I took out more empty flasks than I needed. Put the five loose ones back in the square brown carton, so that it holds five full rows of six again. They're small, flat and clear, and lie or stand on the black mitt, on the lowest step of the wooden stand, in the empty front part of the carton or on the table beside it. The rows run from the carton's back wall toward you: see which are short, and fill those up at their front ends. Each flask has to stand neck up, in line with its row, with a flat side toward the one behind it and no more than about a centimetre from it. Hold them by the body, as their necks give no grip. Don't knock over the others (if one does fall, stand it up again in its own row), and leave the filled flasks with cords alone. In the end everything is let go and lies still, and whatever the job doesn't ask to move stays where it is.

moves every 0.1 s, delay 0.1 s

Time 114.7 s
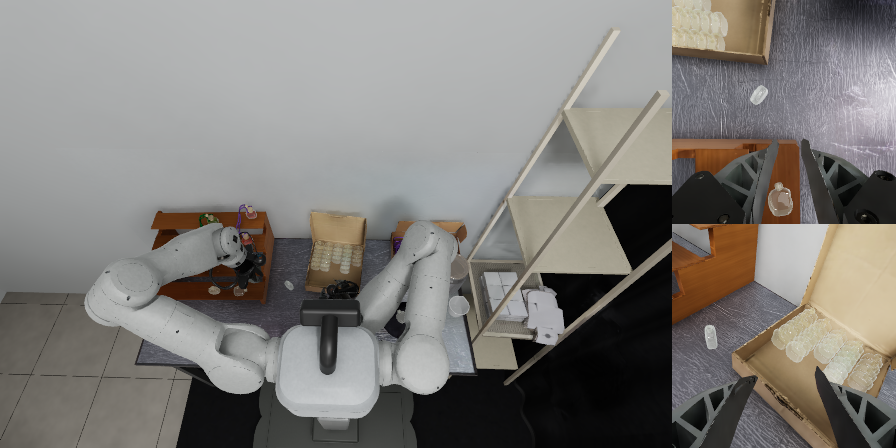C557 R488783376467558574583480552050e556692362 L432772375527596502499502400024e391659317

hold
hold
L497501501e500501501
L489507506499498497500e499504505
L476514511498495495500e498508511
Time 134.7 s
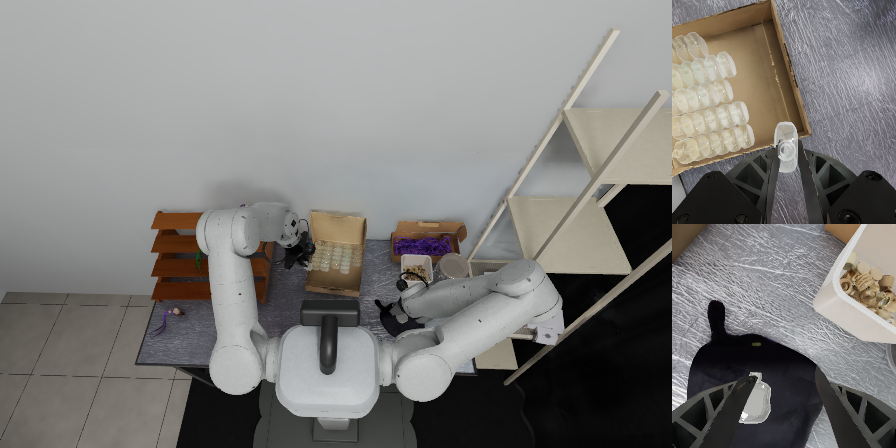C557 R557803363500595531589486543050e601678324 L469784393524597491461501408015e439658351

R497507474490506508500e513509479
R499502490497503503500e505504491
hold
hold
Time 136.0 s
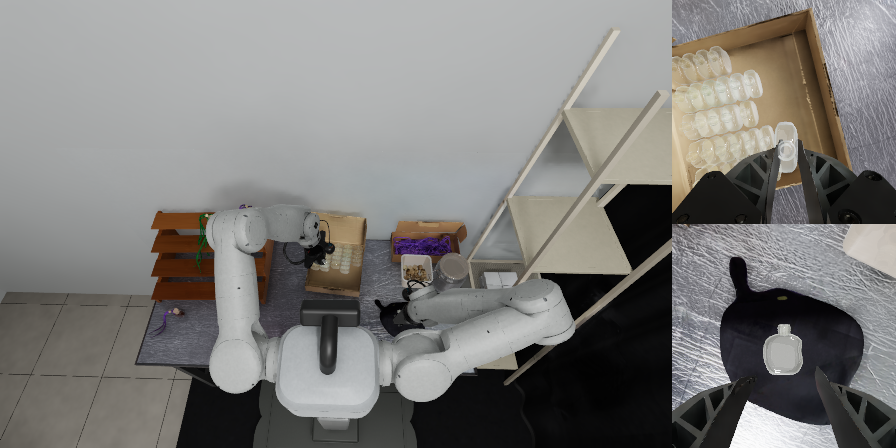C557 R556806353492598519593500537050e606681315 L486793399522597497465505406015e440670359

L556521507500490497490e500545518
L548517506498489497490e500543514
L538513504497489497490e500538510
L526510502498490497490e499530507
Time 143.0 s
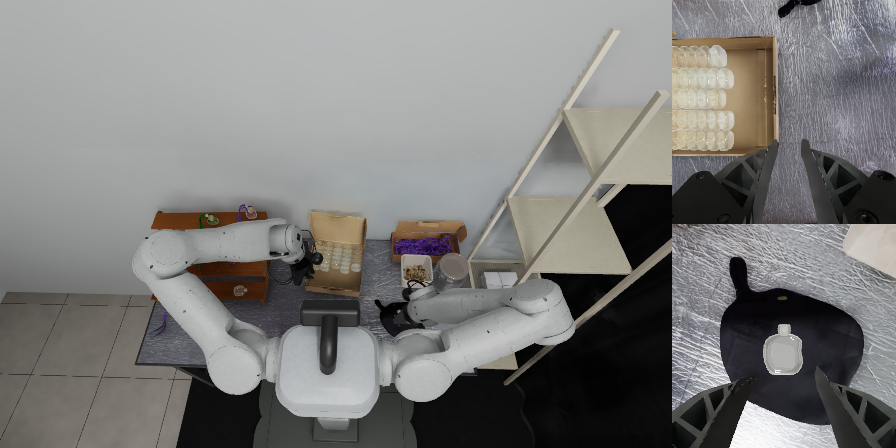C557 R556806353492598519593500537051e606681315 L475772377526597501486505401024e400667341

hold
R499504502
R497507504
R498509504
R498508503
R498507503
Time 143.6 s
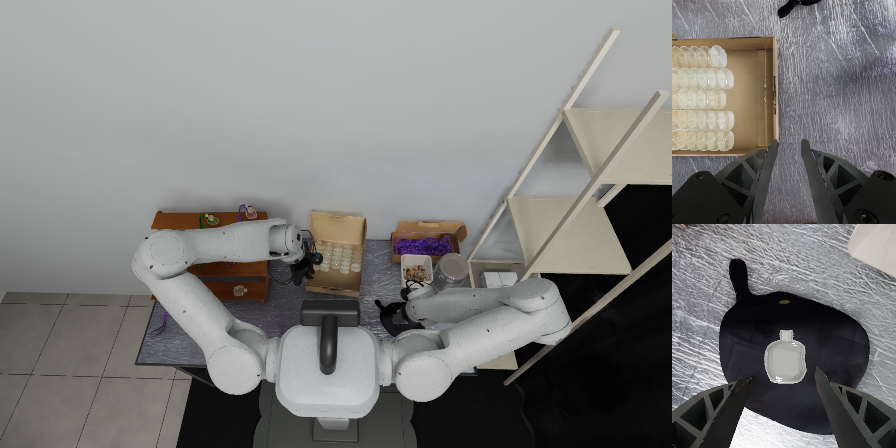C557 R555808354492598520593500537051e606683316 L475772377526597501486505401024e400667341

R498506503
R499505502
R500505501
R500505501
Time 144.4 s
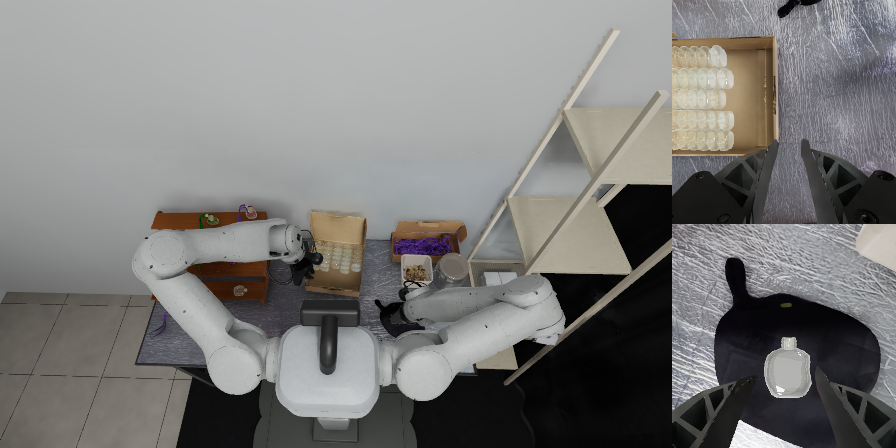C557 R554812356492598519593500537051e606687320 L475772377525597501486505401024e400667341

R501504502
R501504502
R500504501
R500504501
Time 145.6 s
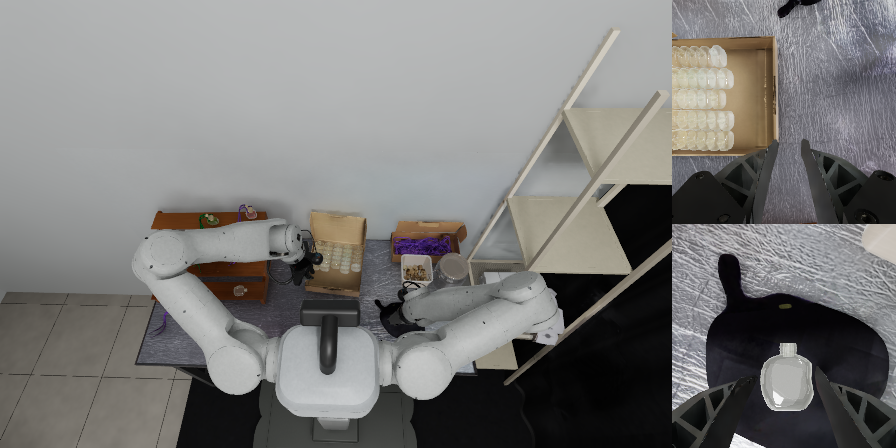C557 R554816356492598519593500537051e605689323 L475772377525597501486505401024e400667341

R500500500500499500473
R500500500500499500473
R500500500500500499483
R500500500500500499489
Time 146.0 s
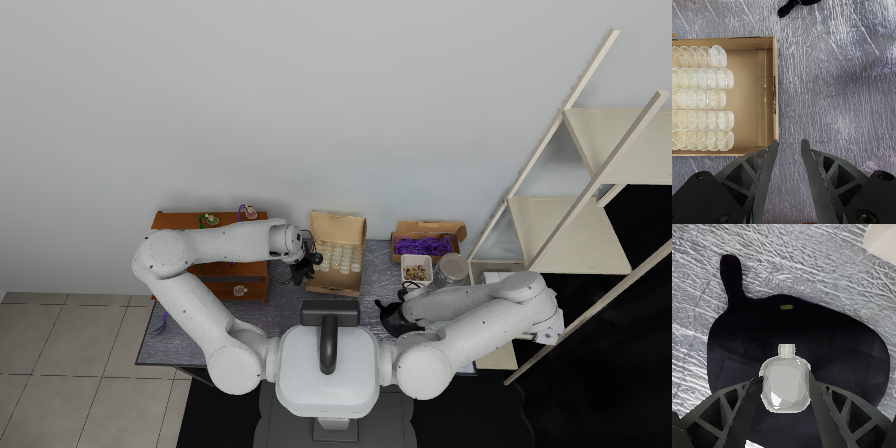C557 R554816357492598520593500538035e605689324 L475772377525597501486505401024e400667341

R499500500500500500489
R500500499500500500489
R498492500501500501490
R495483501
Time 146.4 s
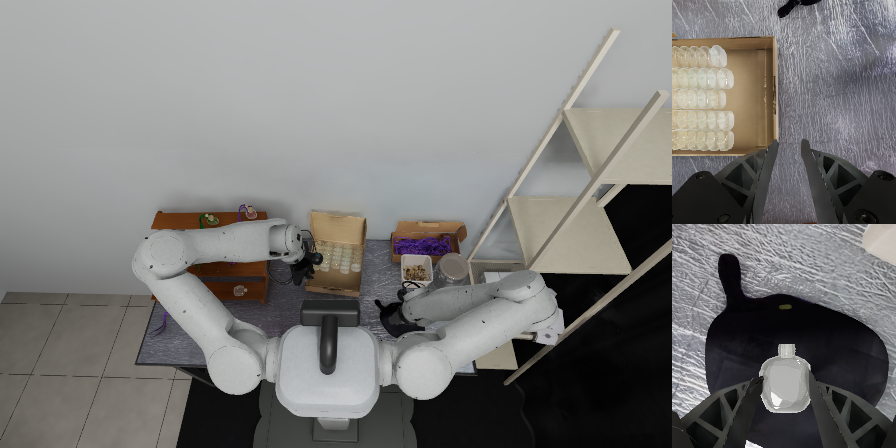C557 R554816357493598519593499538035e605689324 L475772377525597501486505401024e400667341

R484477507506499503490
R474476511510499505490
R482486505506500504490
R494495502
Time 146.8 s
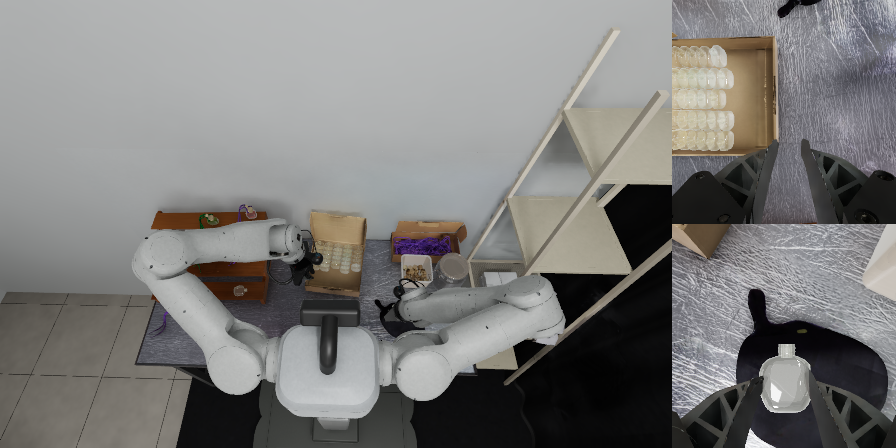C557 R548808359488595527592501538035e606687320 L475772377525597501486505401024e400667341

hold
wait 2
R501500504502499499490e499500503
R503501514506497496490e496501510
R502501525511495493490e491503520
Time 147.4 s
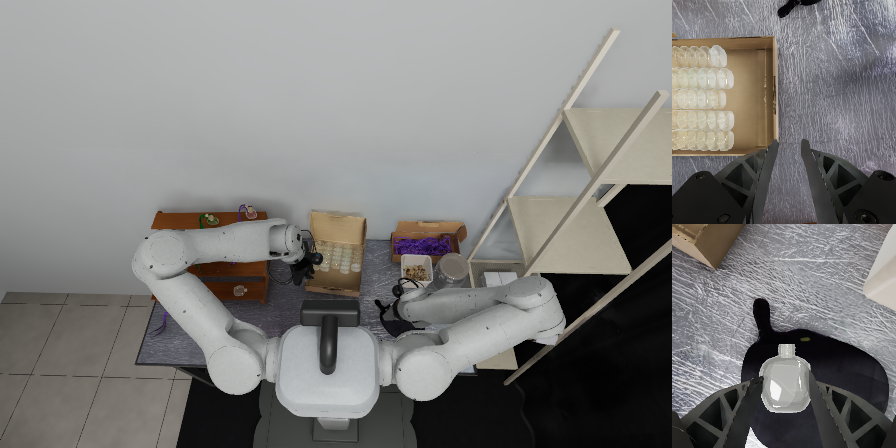C557 R547807361488595531592499539035e606687321 L475772377525597501486505401024e400667341

R495500535516493493490e486506528
R483498540520490495490e482511534
R466496540522489498490e477517538
R448493534523489503490e473525540
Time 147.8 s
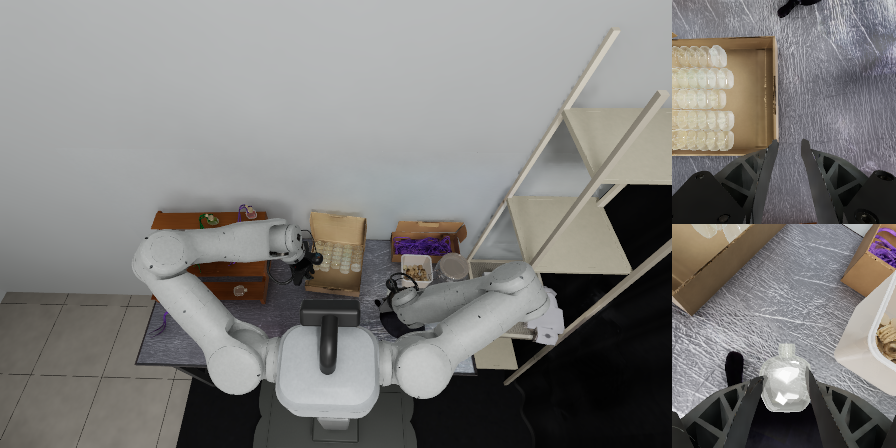C557 R544805377492584553586479546035e600690332 L475772377525597501486505401024e400667341

R431490525522489509490e470533539
R421488512519491515490e469540534
R416485501516494520490e468544528
R420483491511497523490e468546522
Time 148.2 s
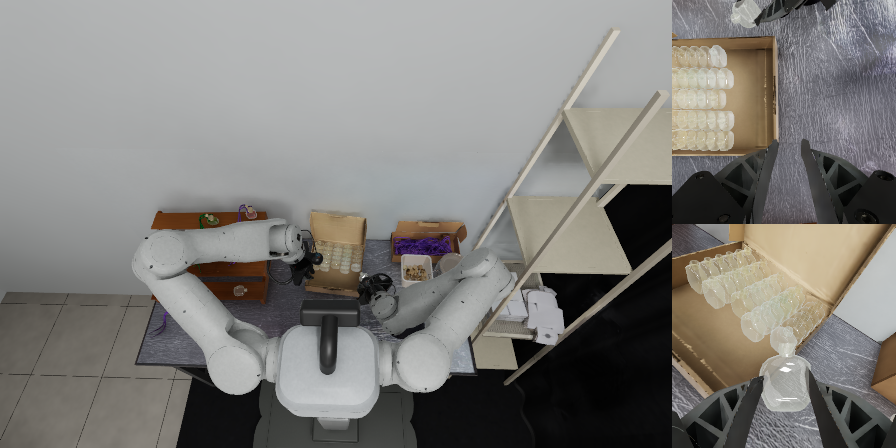C557 R516798388473560576584475549035e589703346 L475772377525597501486505401024e400667341

R429483485507499523490e471543515
R443484484504500521490e475538509
R459488485502501517490e481530504
R477493490501501510490e488519502
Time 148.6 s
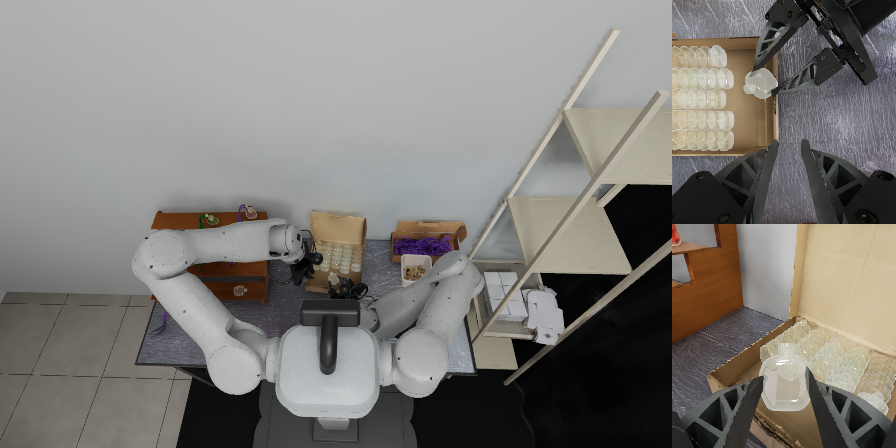C557 R490791385457539581587495548035e579718353 L475772377525597501486505401024e400667341

R490499495500501504490e494509501
R497501499
hold
hold
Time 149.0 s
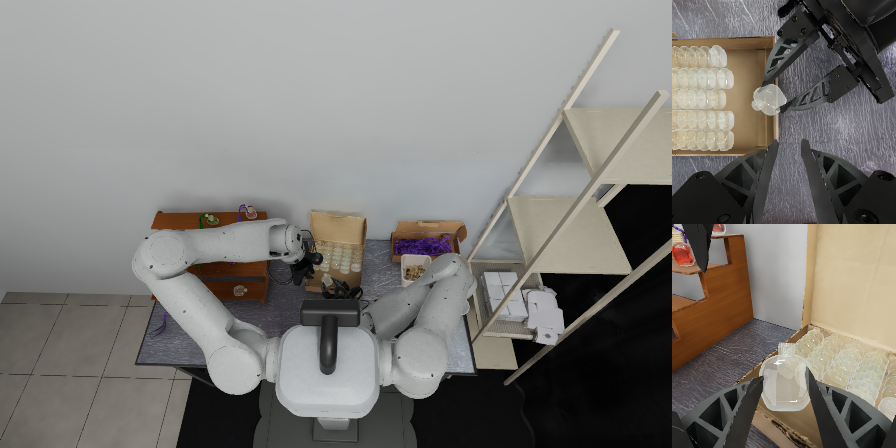C557 R486790383456536582588500547035e576723353 L475772377525597501486505401024e400667341

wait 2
L500502501498498500500e501502502
L498506502492492499500e502507507
L498512504483485497500e504514514
L499517506477479495500e506521520
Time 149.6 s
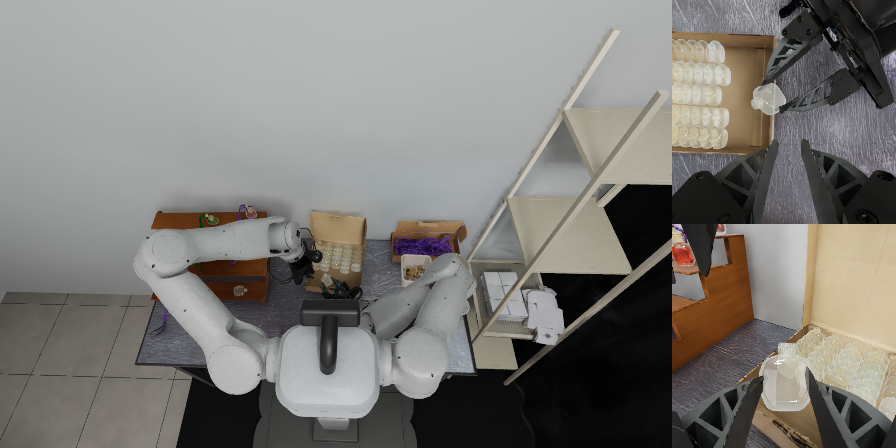C557 R486790383456536582588501547035e576723353 L475773378527596495494497400024e401669343

L503519509473475493500e507527523
L506518511472474491500e507531523
L509515514474475490500e507532521
L509512515477478490500e507530517
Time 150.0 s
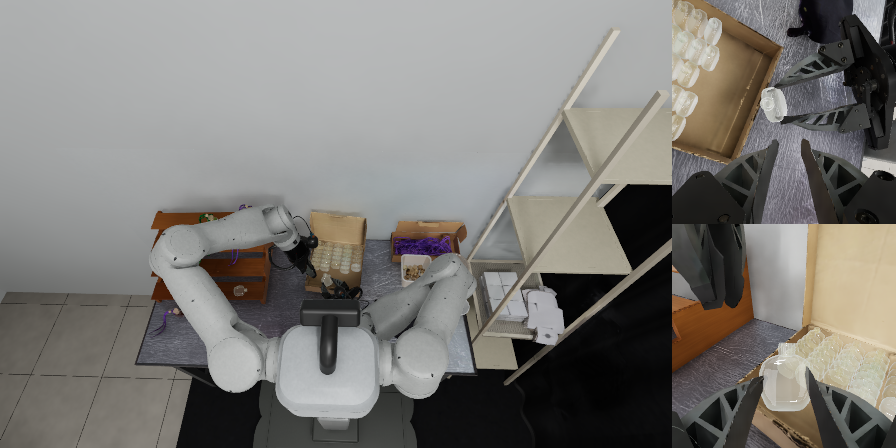C557 R486790383456536582588501547035e576723353 L477778381543586472526459412024e403679350

L508509515482483491500e506525513
L504507510490489494500e504517508
L502504504496496498500e502508503
L501502501
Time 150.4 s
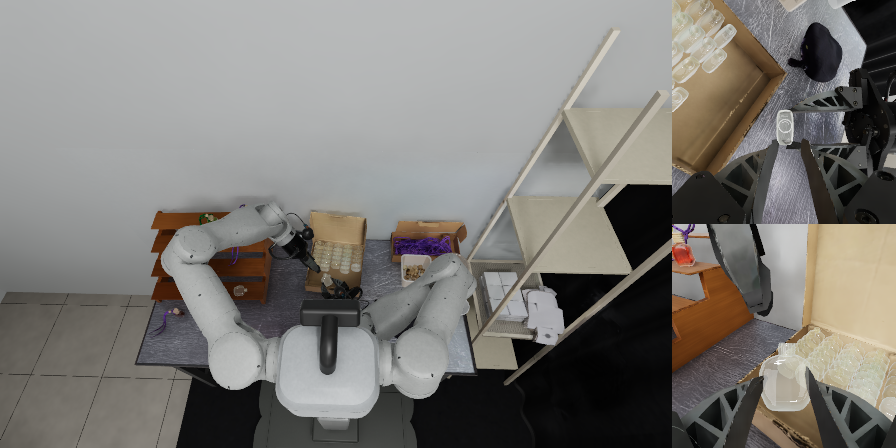C557 R486790383456536582588501547035e576723353 L480781386557574465537439430024e405687355

hold
hold
hold
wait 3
L503503498500500499510
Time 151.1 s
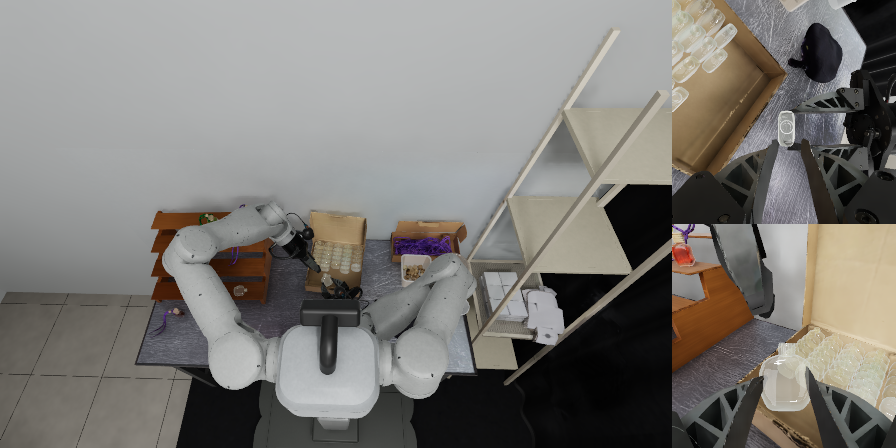C557 R486790383456536582588501547035e576723353 L480781386557574465537438431024e405688355

L505506497500500499510
L506508496500501499507
L506507495
L506506496
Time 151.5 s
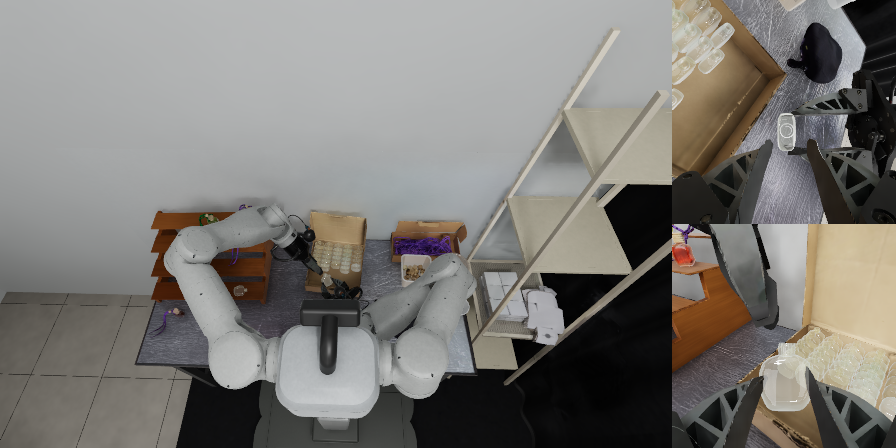C557 R486790383456536582588501547035e576723353 L481783386558574465536438430033e406689355

L506505497
L505504497
L504504497
L504504497
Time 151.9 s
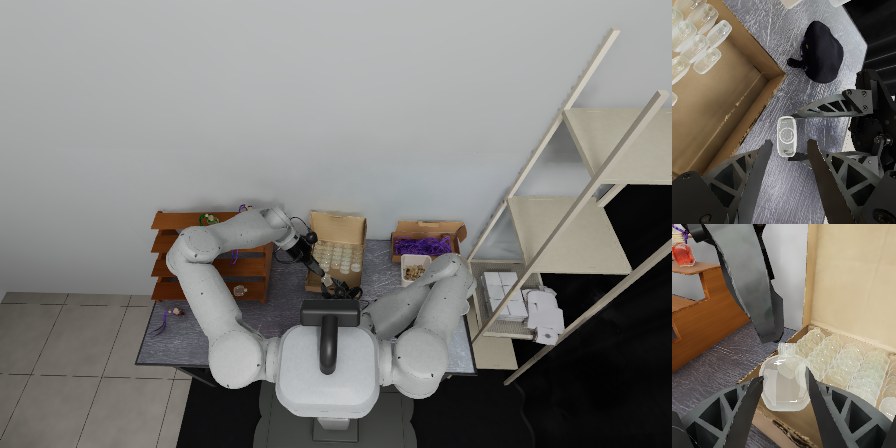C557 R486790383456536582588501547035e576723353 L483785385558574465536438430034e406690356

L504504497
L504504497
L504504497
L504503497
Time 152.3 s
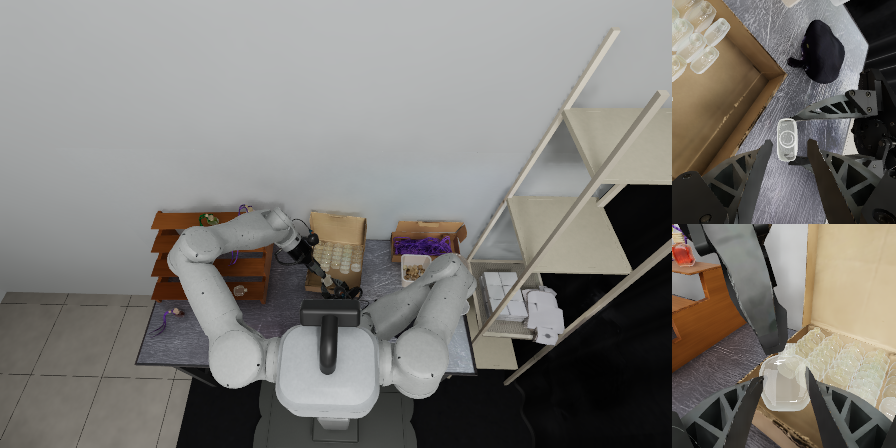C557 R486790383456536582588501547035e576723353 L484787384558574465536438430034e407691357

L504503498
L504504498
L503504498
L503503498
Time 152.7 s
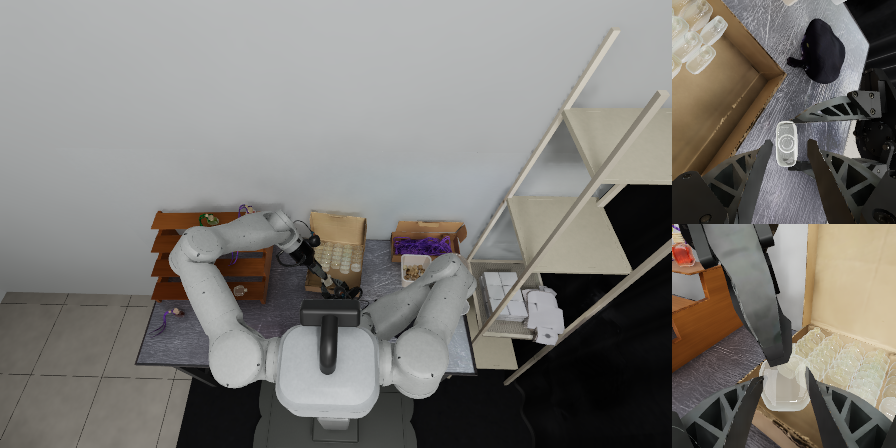C557 R486790383456536582588501547035e576723353 L485788383558574465536438430034e407692357

L504503498
L504503497
L502502498
L501501499
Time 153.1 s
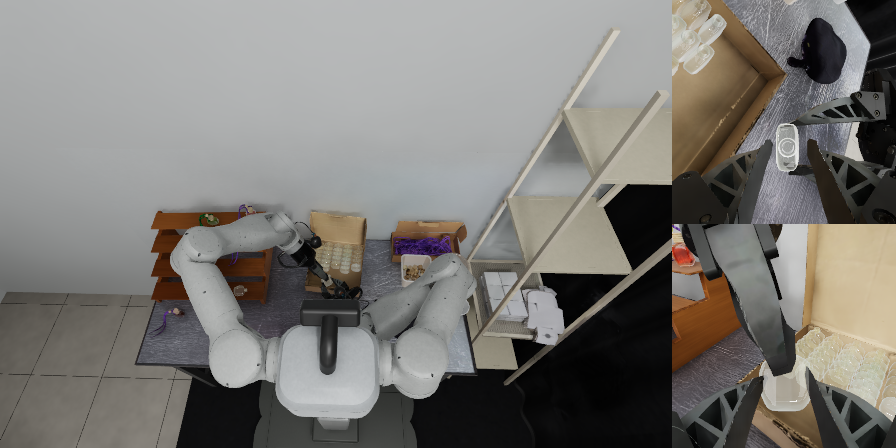C557 R486790383456536582588501547035e576723353 L486789383558574465536438430034e408692357

hold
hold
L501500500500500499473
L501500499500500499473
L500500500500500500485
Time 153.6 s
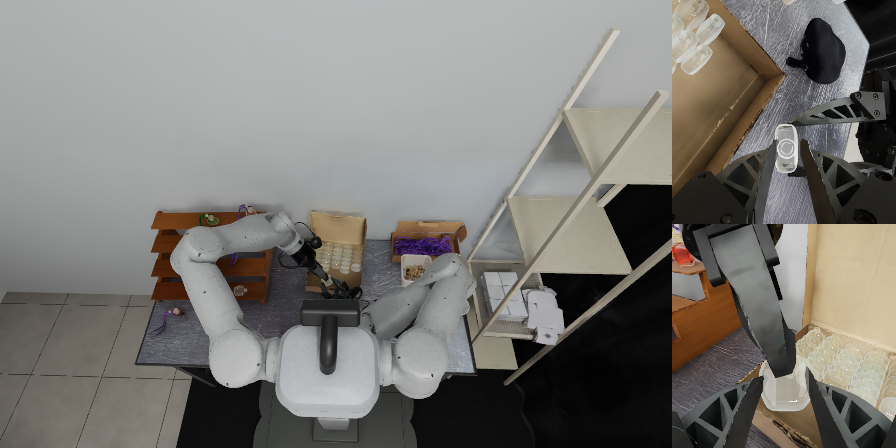C557 R486790383456536582588501547035e576723353 L487789382558573465536438430023e408693358

L500500500500500500493
L500500500500500500493
L500500500500500500493
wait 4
R500500500500500500517
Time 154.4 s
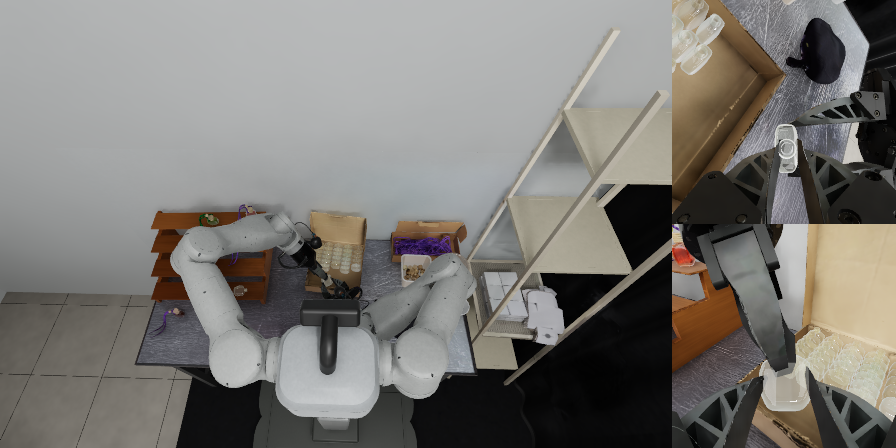C557 R486790383456536582588501547035e576723353 L487789382558573465536438430015e408693358

R500500500500500500517
R500500500500500500512
hold
hold
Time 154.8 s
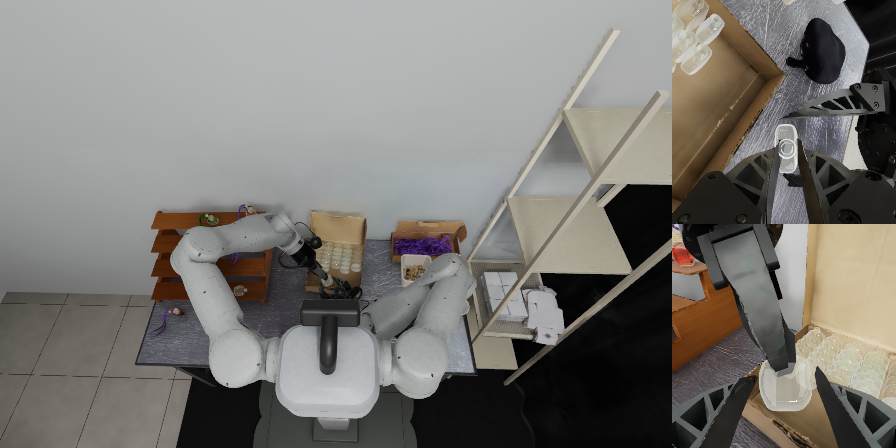C557 R486790383456536582588501547050e576723353 L487789382558573465536438430015e408693358

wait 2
R503497496
R507495492
R509495490
R508495491e515503490
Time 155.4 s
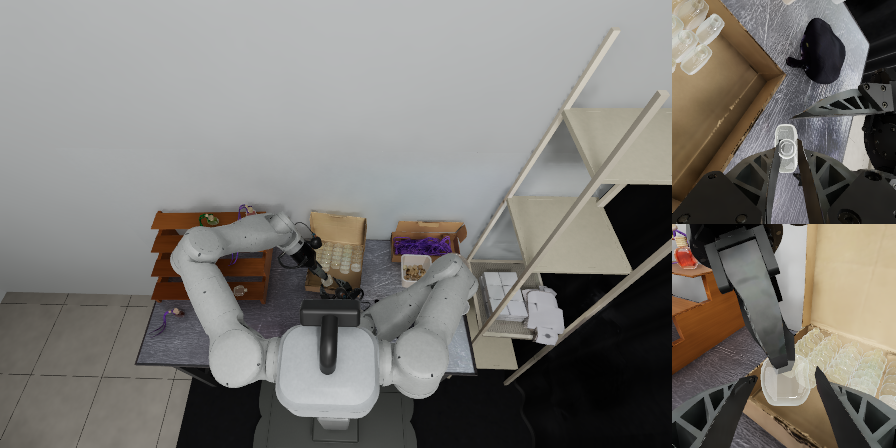C557 R487789381456536582588501547050e577722352 L487789382558573465536438430015e408693358

R506496493e516505489
R519489494
R533479495
R525484498
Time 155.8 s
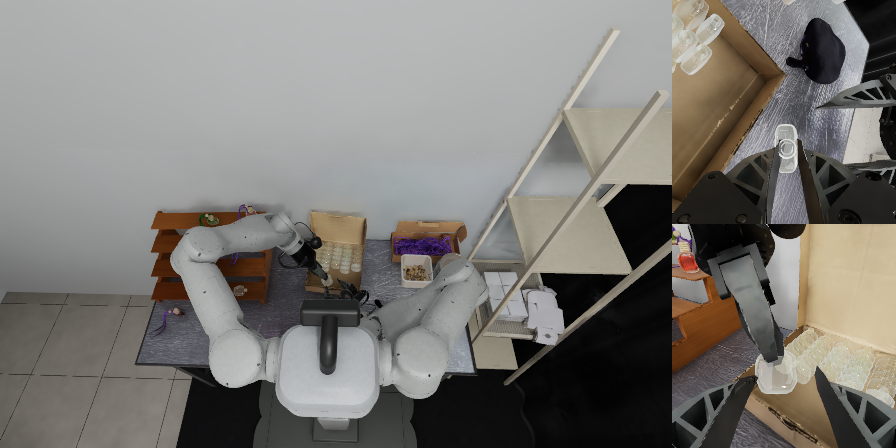C557 R493785378456536582588501547050e584722348 L487789382558573465536438430015e408693358

R508494500
hold
Re504500496
Re504500496
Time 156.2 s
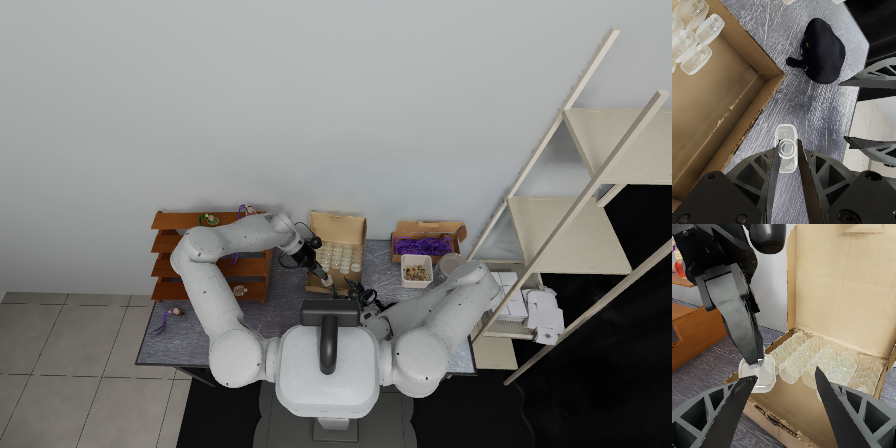C557 R497782378456536582588501547050e589717345 L487789382558573465536438430015e408693358

L499506503505503502490e504499502
L496519513517512506490e513494507
L497529525530524510490e526488512
L502528535538532510490e535483514
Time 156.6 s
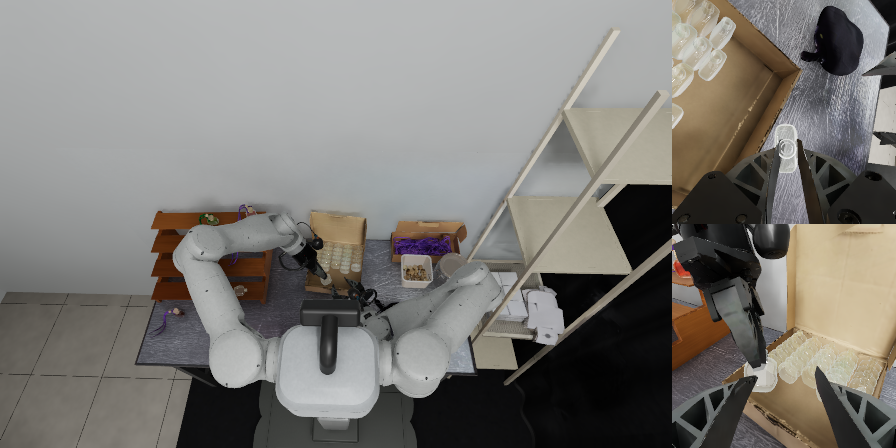C557 R497782378456536582588501547050e590717344 L486793385553579469532447421015e410692358

L511518536538535507490e538482512
L514508529530531505490e534484509
L512502517518521503490e523489505
L505500506507509501490e510495502
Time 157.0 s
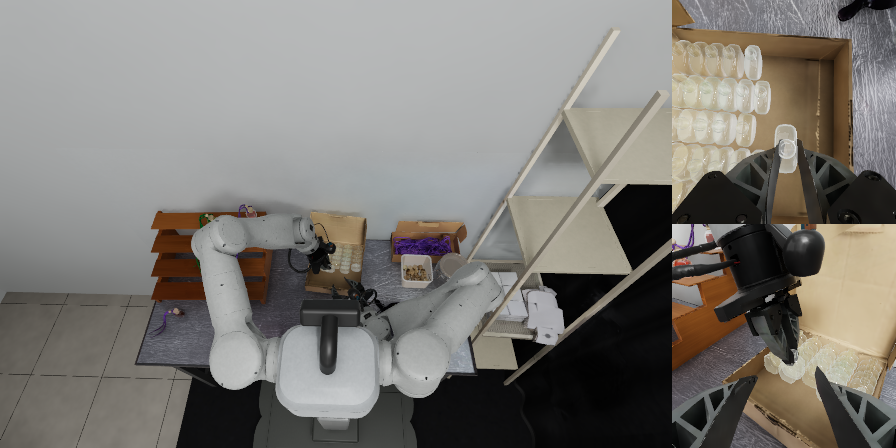C557 R497782378456536582588501547050e590718344 L489802399538592494493497400015e423686363

hold
hold
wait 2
L502505501
L504510502
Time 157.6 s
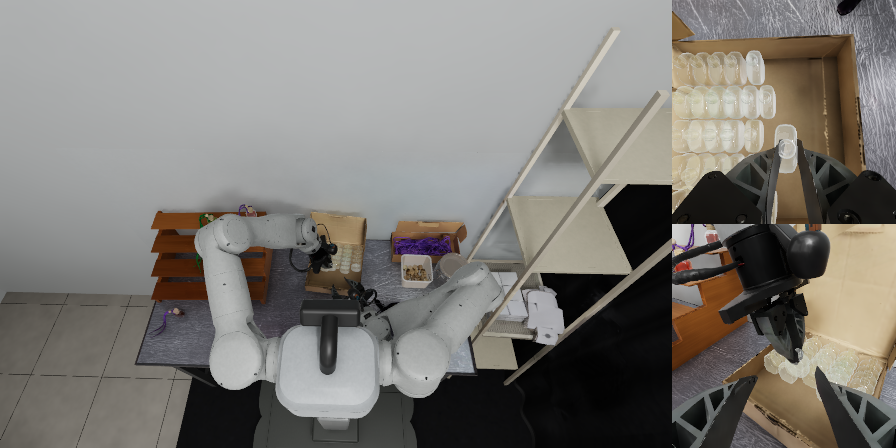C557 R497782378456536582588501547050e590718344 L491802401537593497485503401015e426685363

L504514503
L504512502
L503511502
L503510502
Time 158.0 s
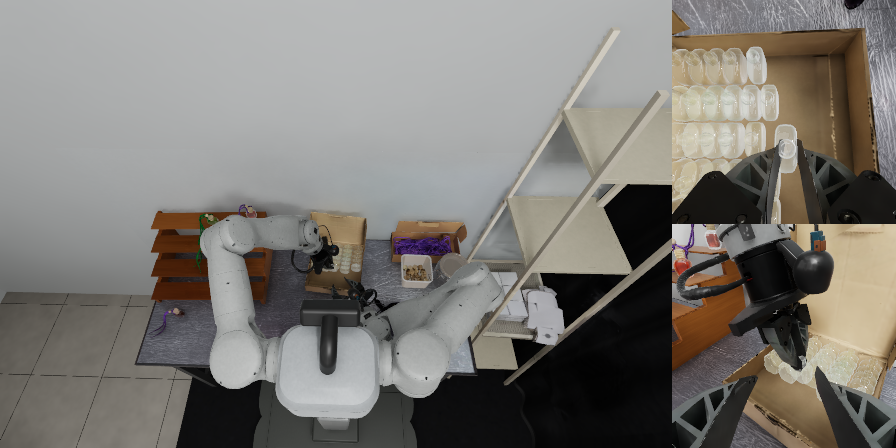C557 R497782378456536582588501547050e590718344 L492806402537593497485503401015e428688364

L502510501
L502509501
L501508501
L501508501
